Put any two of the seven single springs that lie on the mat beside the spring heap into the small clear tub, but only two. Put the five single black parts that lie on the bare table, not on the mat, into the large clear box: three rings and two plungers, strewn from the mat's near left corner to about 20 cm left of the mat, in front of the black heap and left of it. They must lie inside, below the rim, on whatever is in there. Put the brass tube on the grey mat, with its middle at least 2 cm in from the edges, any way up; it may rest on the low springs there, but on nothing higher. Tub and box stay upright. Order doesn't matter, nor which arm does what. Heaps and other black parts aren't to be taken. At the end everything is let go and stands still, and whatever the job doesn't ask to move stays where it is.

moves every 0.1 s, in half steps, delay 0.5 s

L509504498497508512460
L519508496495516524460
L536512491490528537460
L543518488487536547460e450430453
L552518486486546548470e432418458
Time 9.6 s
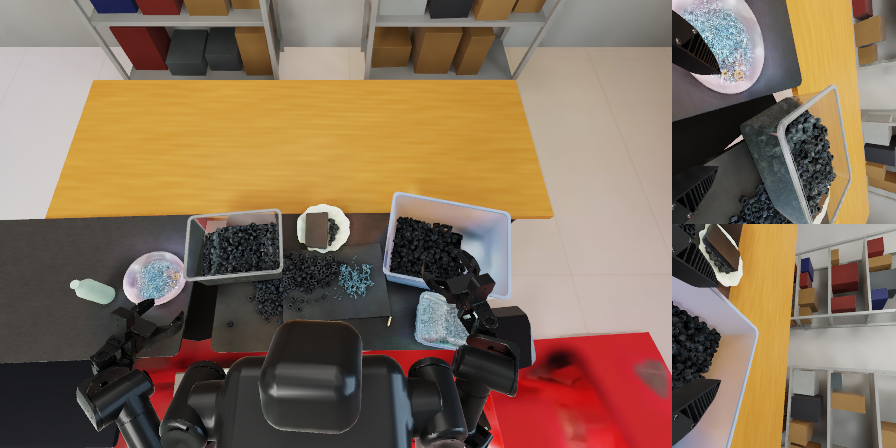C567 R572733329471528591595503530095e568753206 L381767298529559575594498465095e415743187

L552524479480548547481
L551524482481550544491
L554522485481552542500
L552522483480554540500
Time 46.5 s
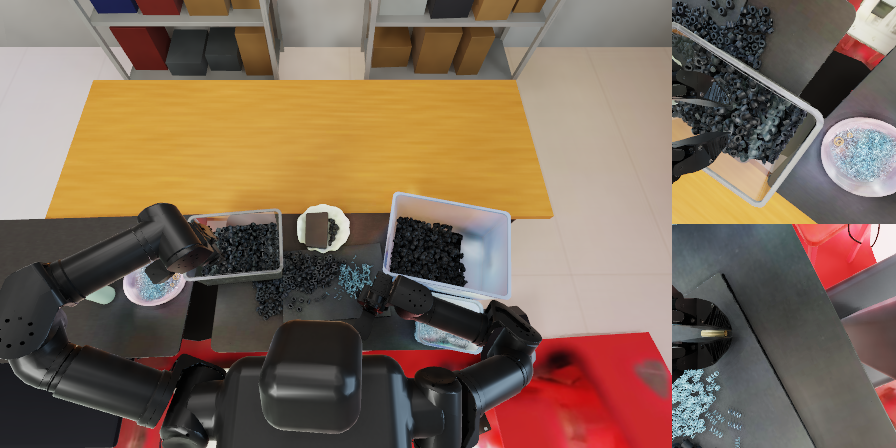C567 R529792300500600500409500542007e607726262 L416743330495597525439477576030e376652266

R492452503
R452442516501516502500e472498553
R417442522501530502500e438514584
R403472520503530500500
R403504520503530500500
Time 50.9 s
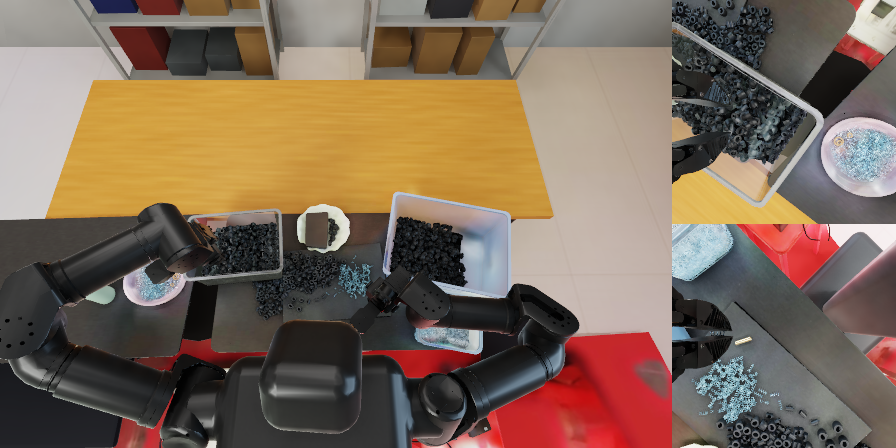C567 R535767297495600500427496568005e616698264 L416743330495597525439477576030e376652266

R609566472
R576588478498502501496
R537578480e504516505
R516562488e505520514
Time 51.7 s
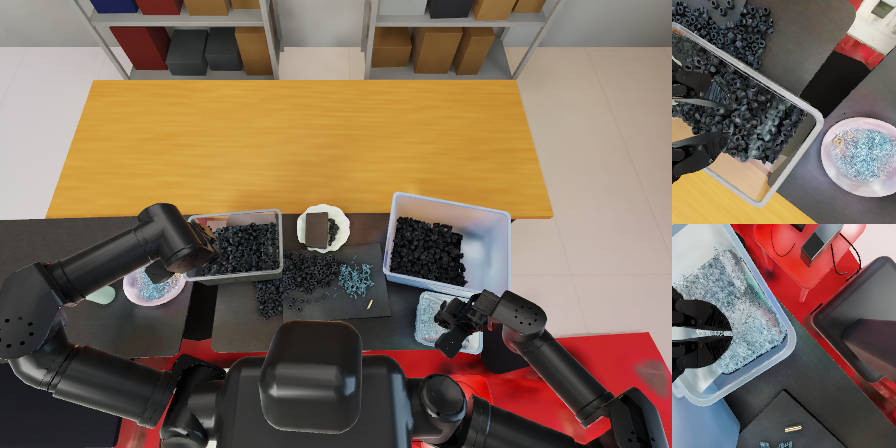C567 R581775286487599503426488566005e622677216 L416743330495597525439477576030e376652266

hold
hold
R500500497498500501514
R500498497500500500513
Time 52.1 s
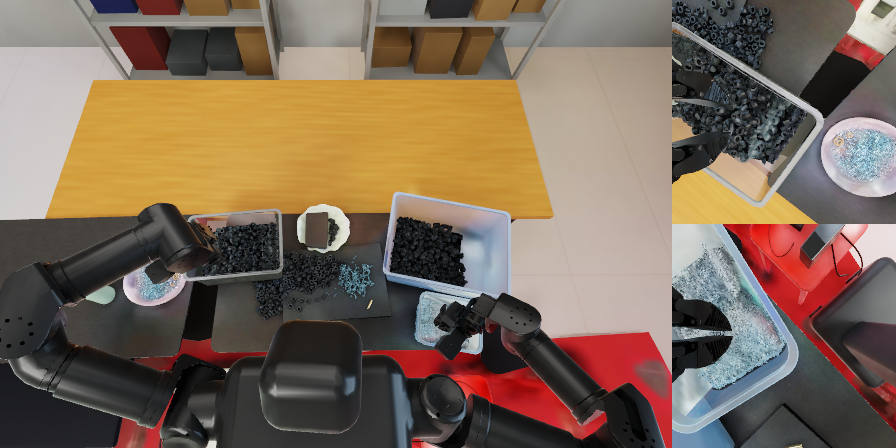C567 R582781285487599503426488566005e623679218 L416743330495597525439477576030e376652266

R494470502500500500511
R488442507
R463414530
R441398544502498496500
R419400562504496495500
R409410572504496495500
R404426579504494495500
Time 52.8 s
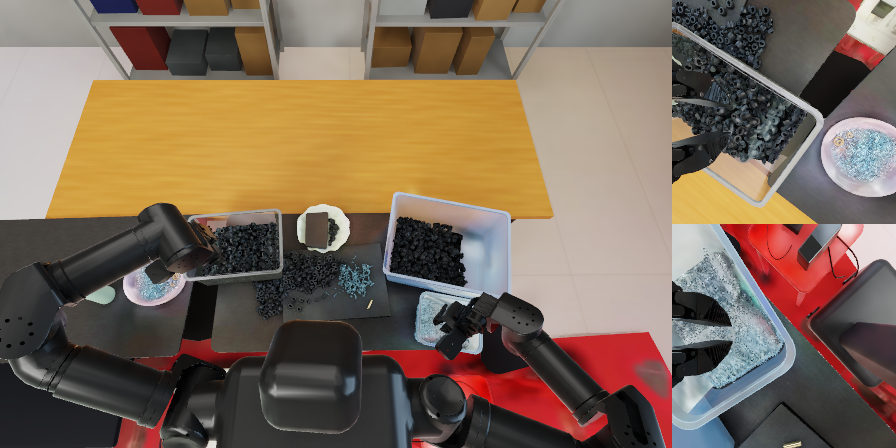C567 R581777284487599501427489567017e623679218 L416743330495597525439477576030e376652266

R400436584504494495500
R398452588502496496500
R398464593502496496500
R400486597501496494500
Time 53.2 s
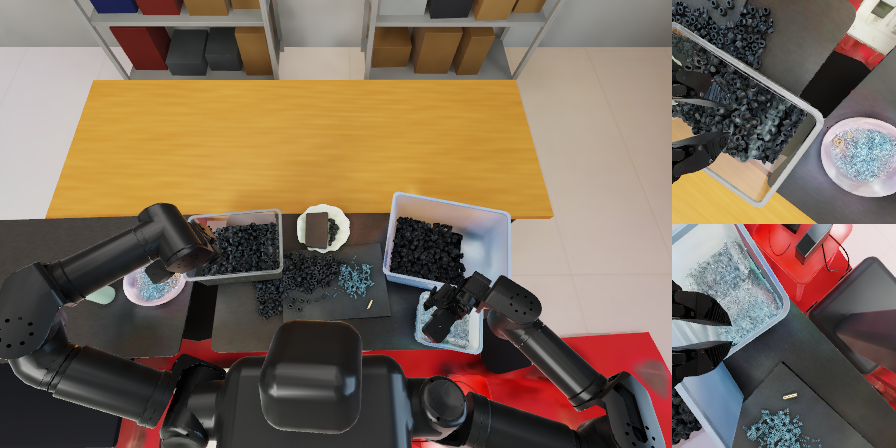C567 R569758294489599500427492567017e624681226 L416743330495597525439477576030e376652266

R403502602501498494500e418496645
R413536594498498494500e415492620
R425560593500498493500
R443594575
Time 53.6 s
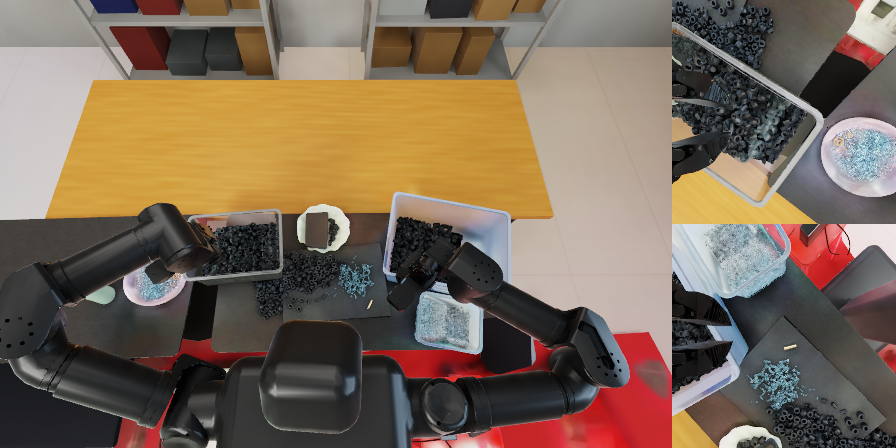C567 R548747311494600501424495565017e621687257 L416743330495597525439477576030e376652266

R456616558498500497500
R477624532495500496500e449530535
R487620520e461526524
R500592510
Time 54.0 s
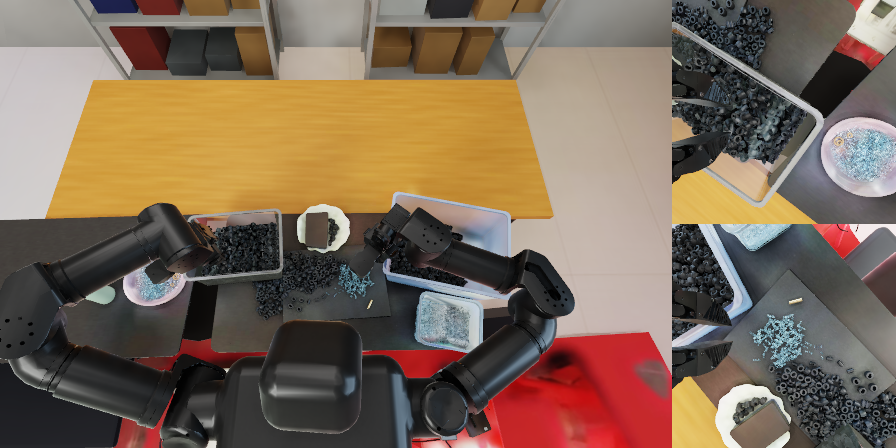C567 R528751331497600501423497563017e605689285 L416743330495597525439477576030e376652266

R501570502
R502534499
R502512496
hold
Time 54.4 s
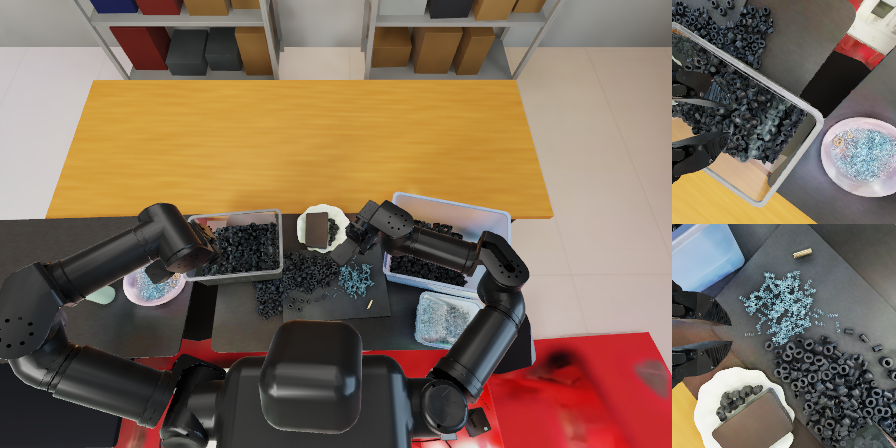C567 R519773343499600501422498563017e592695296 L416743330495597525439477576030e376652266

hold
R498510501
R496520501
R498528497
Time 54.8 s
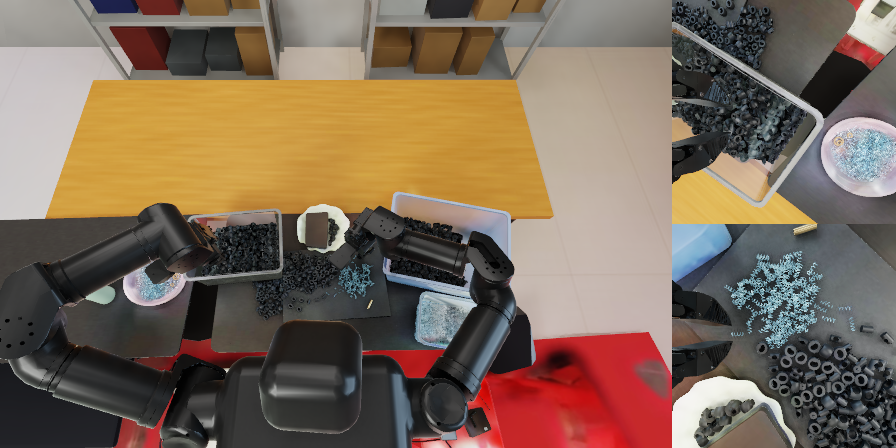C567 R520785343500600500423500563017e589699297 L416743330495597525439477576030e376652266

R500530497
R502524499
R502518499
R500510500
R500506497
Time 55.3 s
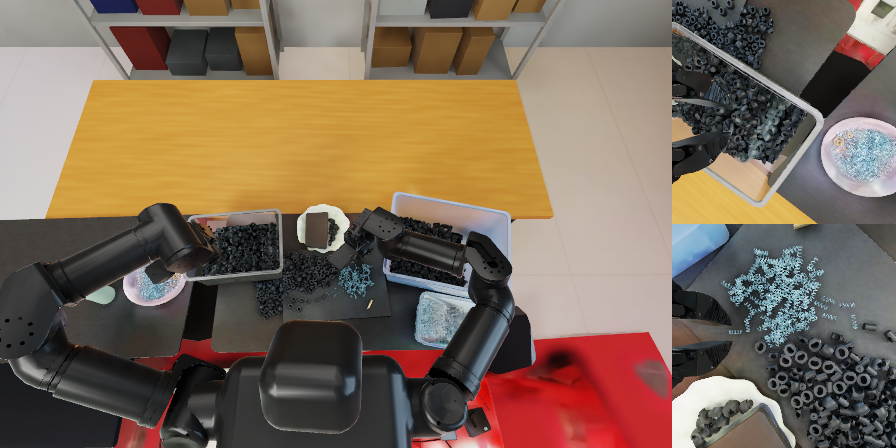C567 R519787343499600500423499563017e589700298 L416743330495597525439477576030e376652266

R499504498500500500482
R500502500500500500482
R500500500500500500489
R500500500502500499496
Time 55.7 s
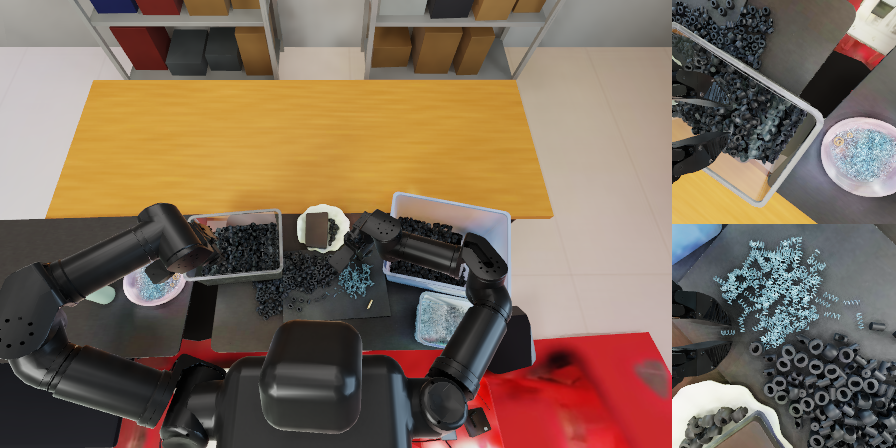C567 R519792343500600500423500563017e588702298 L416743330495597525439477576030e376652266

hold
hold
hold
hold
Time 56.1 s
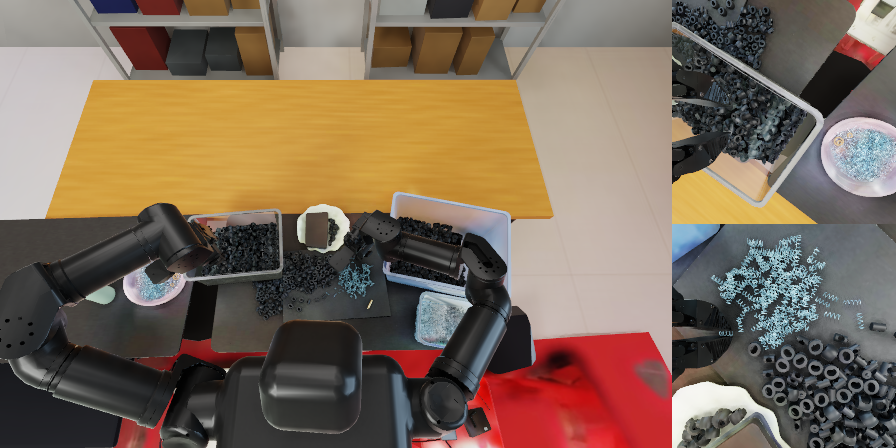C567 R519792343500600500423500563005e588702298 L416743330495597525439477576030e376652266

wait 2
R500488500
R500476500
R502440499
R502410499
R506378491
R512362479
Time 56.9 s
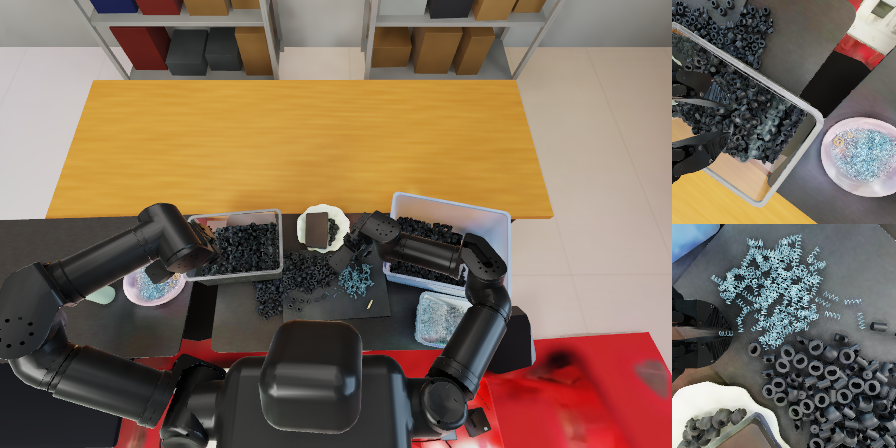C567 R519792343500600500423500563005e588702298 L416743330495597525439477576030e376652266

R526364461502500506495
R538374444502500506495e563434448
R560406423504500505495e577444423
R574430408504498505495
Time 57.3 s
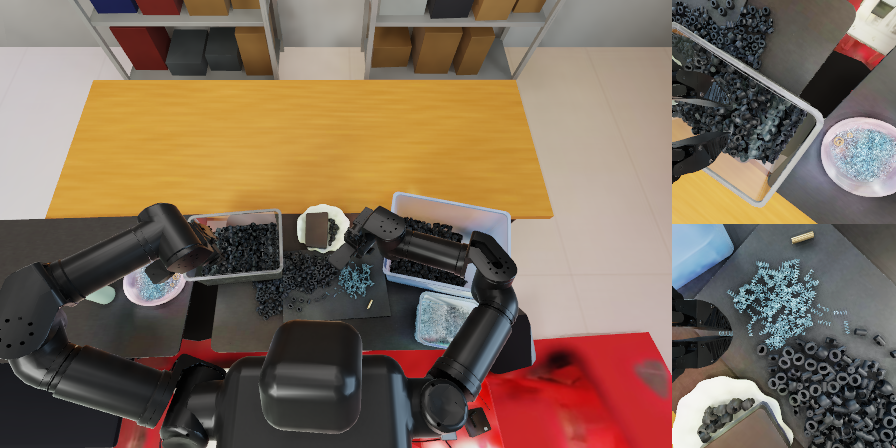C567 R520779341501600500423501563005e591697296 L416743330495597525439477576030e376652266

R590470396501500504495
R592492399503500508495
R600518403502500506495
R602536409502500506495
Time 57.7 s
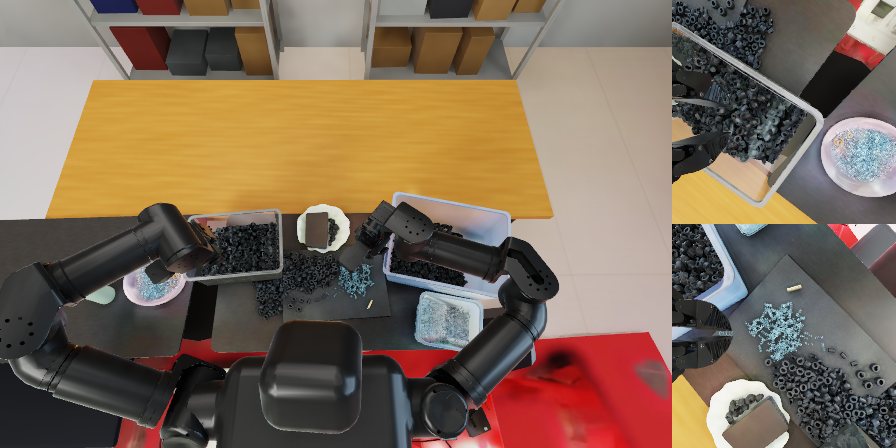C567 R527753331498600500423498564005e603686287 L416743330495597525439477576030e376652266

R601554415499500506495
R604562423499502506495
R605572430499502506495
R607580436498502504495
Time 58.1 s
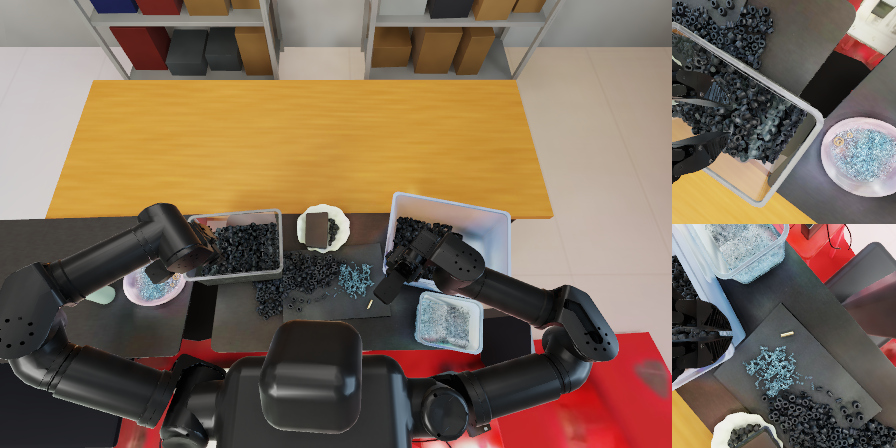C567 R546748311494600501423494563005e620684260 L416743330495597525439477576030e376652266

R595584447498504504495e481512424
R585584457498504504495e485514454
R554568475
R535554487
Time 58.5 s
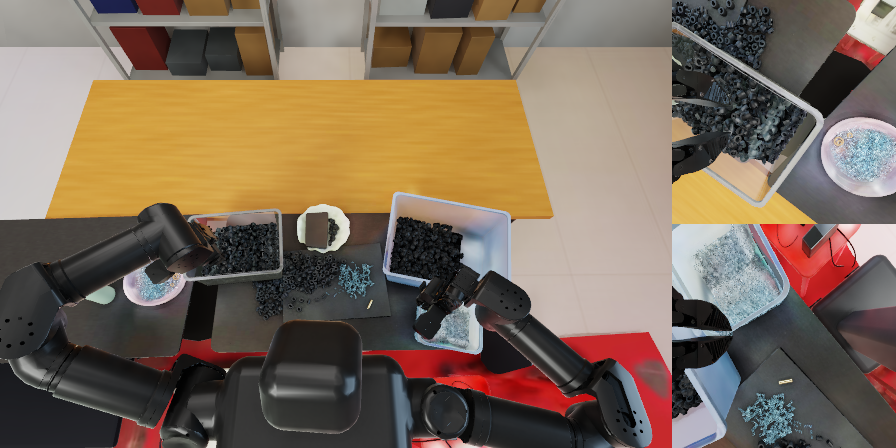C567 R567759294489599503422490562005e624687226 L416743330495597525439477576030e376652266

R515530494
R505510496
hold
hold
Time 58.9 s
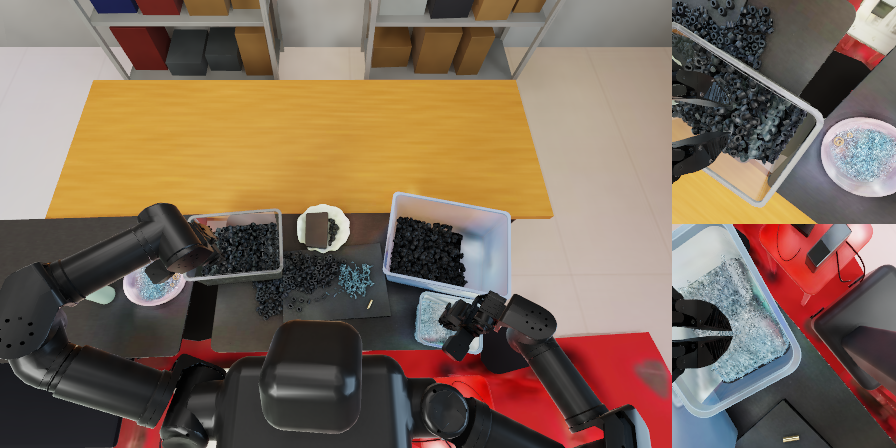C567 R585776285487599503423487563005e621689211 L416743330495597525439477576030e376652266

hold
R502498499500500500525
R502496499500500500525
R501470502500500500521
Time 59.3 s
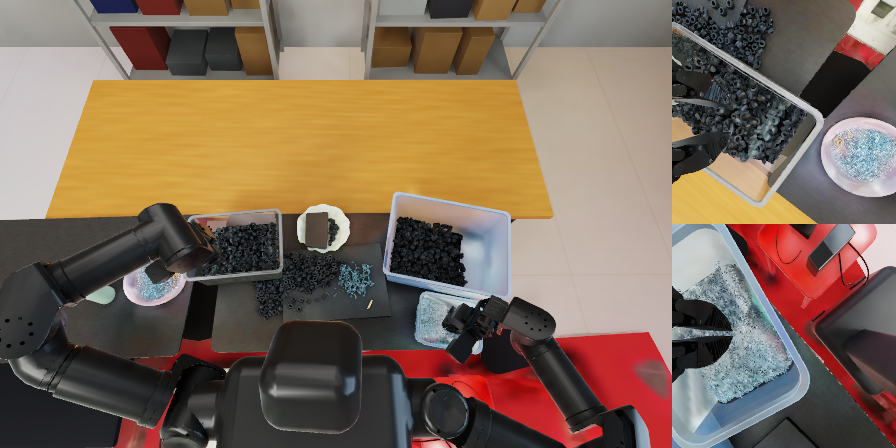C567 R588781284486599503423488563005e621689211 L416743330495597525439477576030e376652266

R500444500500500500508
R501414504
R501396504
R503408508
R502428506
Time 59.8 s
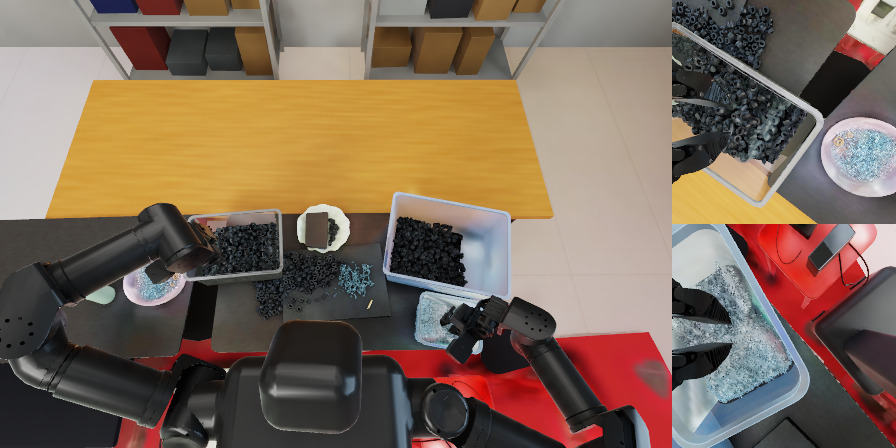C567 R588780283486599502423488563025e621689211 L416743330495597525439477576030e376652266

R502462503
R502488503
hold
hold
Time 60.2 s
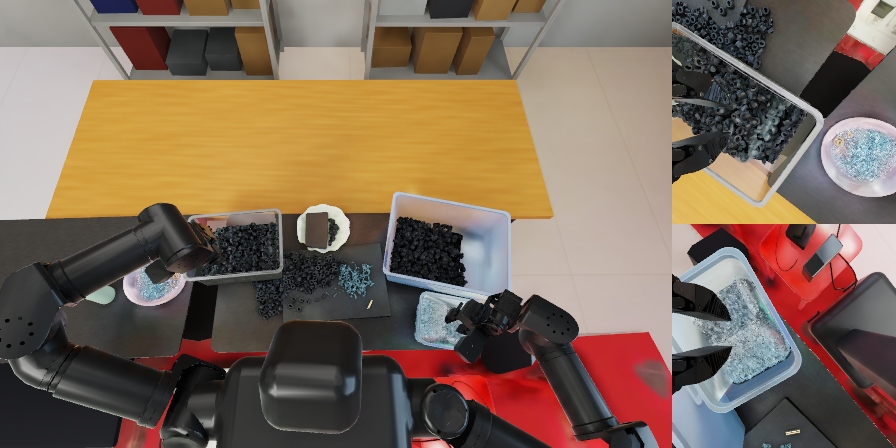C567 R588763283486599501424488563029e620687207 L416743330495597525439477576030e376652266

hold
hold
hold
hold
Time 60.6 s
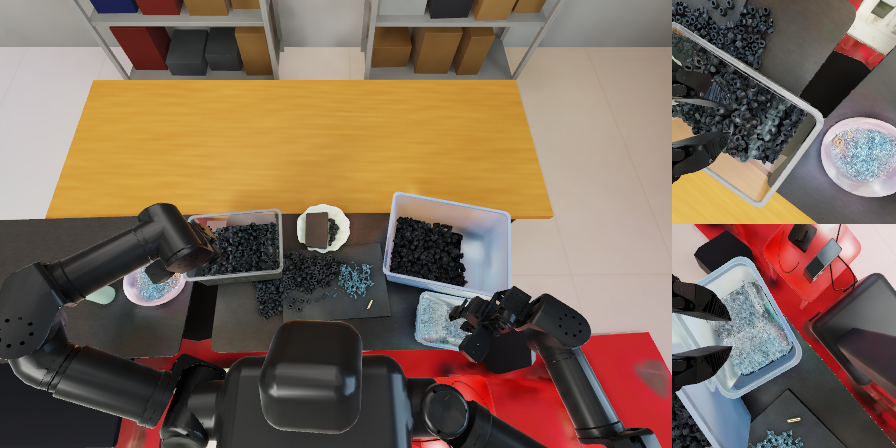C567 R588756283486599502423488563029e619687206 L416743330495597525439477576030e376652266

hold
hold
hold
hold
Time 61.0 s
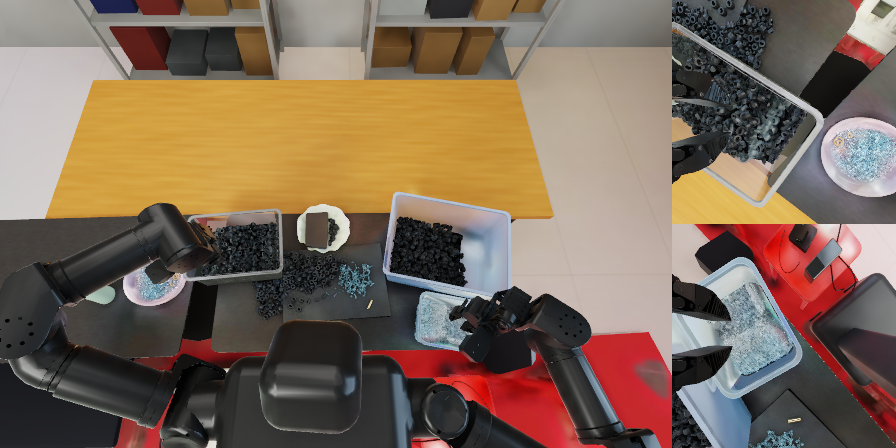C567 R588756284487599503423488563029e619687206 L416743330495597525439477576030e376652266

hold
hold
hold
hold
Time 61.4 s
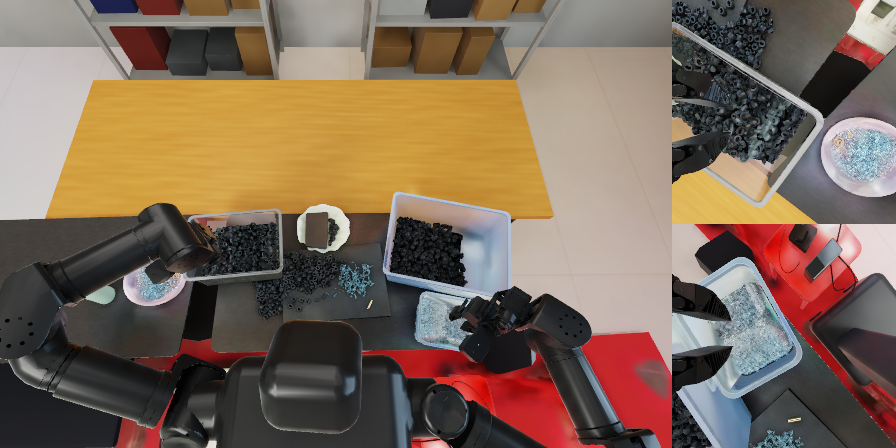C567 R588756284486599503423488563029e619687206 L416743330495597525439477576030e376652266

done
